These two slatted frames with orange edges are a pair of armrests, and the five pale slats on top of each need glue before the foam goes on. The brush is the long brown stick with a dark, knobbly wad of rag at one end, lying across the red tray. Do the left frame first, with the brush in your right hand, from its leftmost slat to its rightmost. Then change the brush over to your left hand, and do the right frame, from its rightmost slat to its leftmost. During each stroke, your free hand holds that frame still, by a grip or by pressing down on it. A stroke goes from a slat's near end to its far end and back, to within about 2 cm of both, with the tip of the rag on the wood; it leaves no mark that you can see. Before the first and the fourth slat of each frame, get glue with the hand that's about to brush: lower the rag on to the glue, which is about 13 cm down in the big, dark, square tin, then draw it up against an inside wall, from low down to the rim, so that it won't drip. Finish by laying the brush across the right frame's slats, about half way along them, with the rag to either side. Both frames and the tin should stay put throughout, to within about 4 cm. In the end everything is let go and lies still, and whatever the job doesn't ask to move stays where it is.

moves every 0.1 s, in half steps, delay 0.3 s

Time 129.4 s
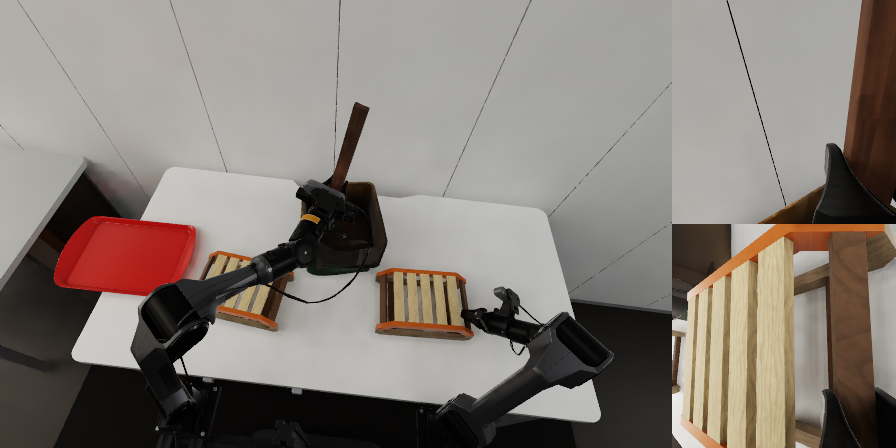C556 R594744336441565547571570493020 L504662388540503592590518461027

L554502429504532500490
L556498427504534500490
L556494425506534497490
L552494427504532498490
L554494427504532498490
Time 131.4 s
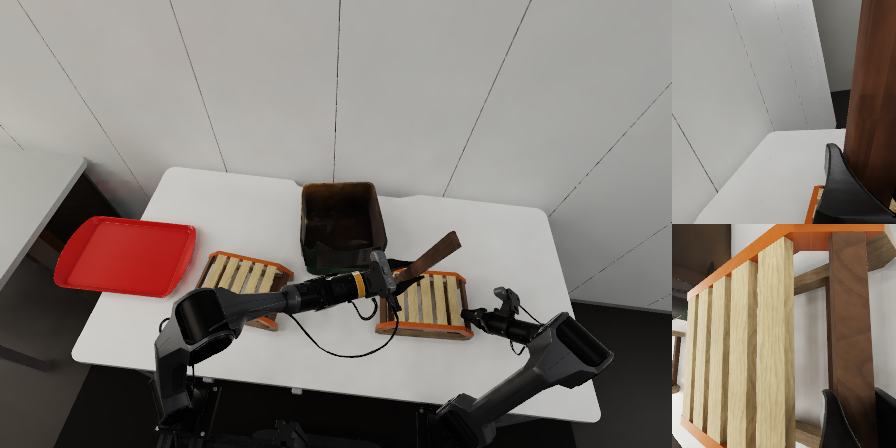C556 R594744336441565547571570493020 L547679340595504531529526408027

L523510466498516496490
L519506470498514496490
L516504473497512494490
L514502475497512494490
L512500475497510494490
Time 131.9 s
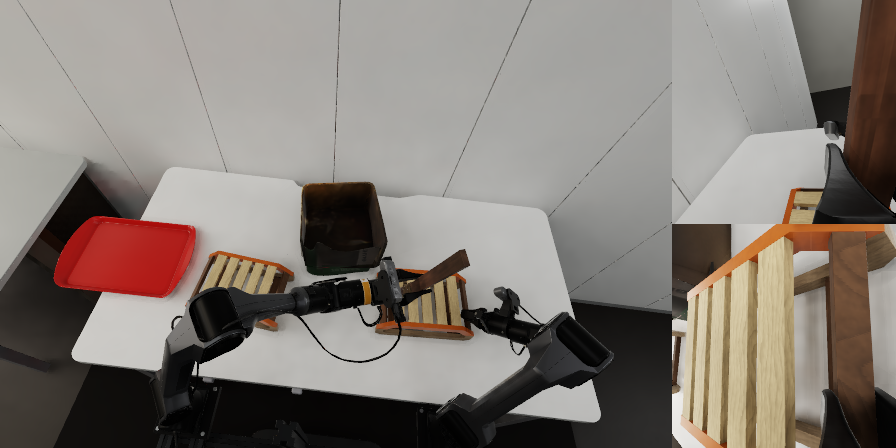C556 R594744336441565547571570493020 L552684335598505520518526405027

L512500475498510496490
L512500477498510496490
L508496481498508496490
L507494483498506496490
L505492486497506494490
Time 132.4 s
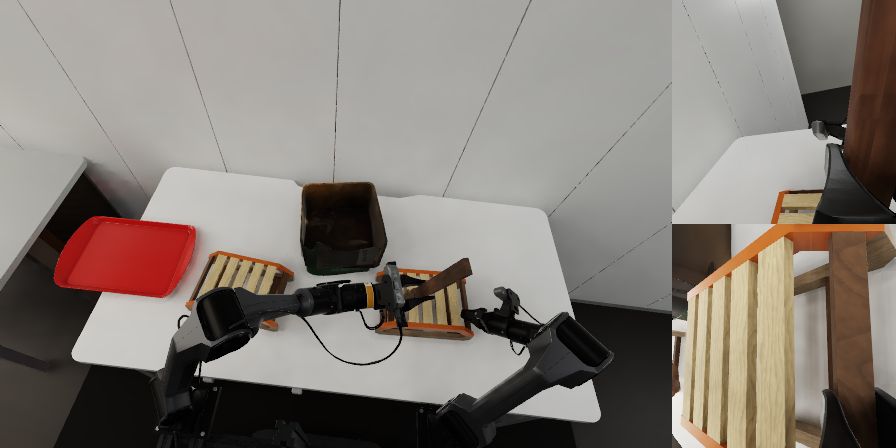C556 R594744336441565547571570493020 L555687332599506515513525404027

L503492488497504494490
L503492488497504494490
L503492488498504496490
L501494490
L501496494
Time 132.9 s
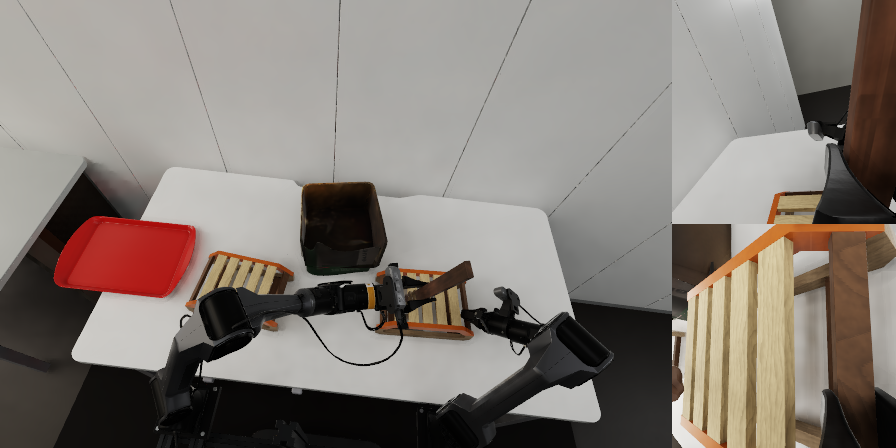C556 R594744336441565547571570493020 L555687331599505513512525404027

L500498496
hold
hold
hold
hold
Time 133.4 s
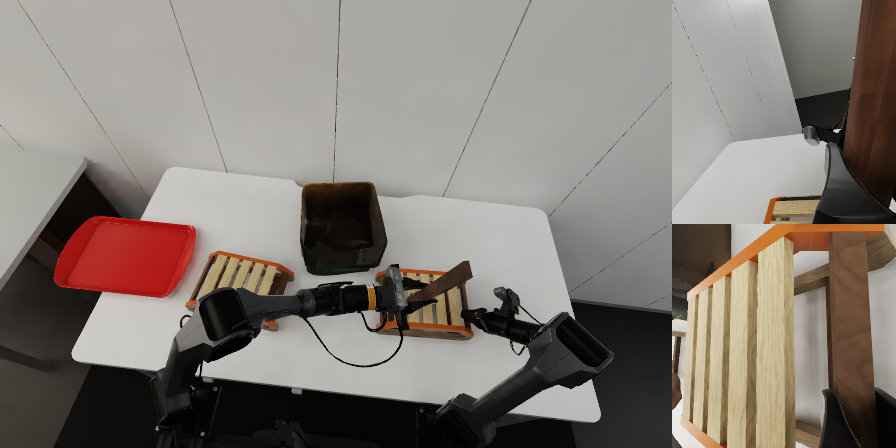C556 R594744336441565547571570493020 L556686330599504512511524404027

L512502473
L521502444500498504490
L530504425501498506490
L520506448501496508490
L506520479501496506490
L498534502
L495530512
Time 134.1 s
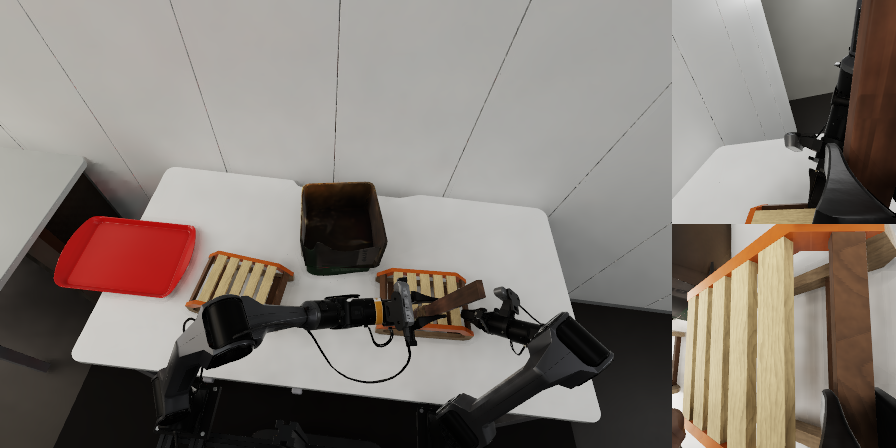C556 R594744336441565547571570493020 L560687320599505510509524403027

L497522516
L499512538
L501508560
L503508584
L503510598
